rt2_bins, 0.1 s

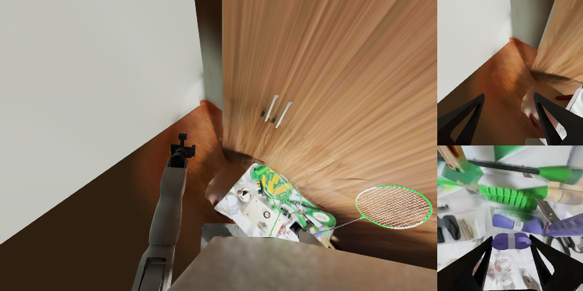R 147 -475 19, 20 -24 -95, -76 -65 1, 68. L 585 291 470, 76 9 -64, -1 -99 -15, 89. Base. Camera 163 62 1208, 50 3 -86, 1 -100 -3

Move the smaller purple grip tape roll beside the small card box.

0 128 128 128 128 128 128 91 128 128 128 128 128 128 3 128 128 128
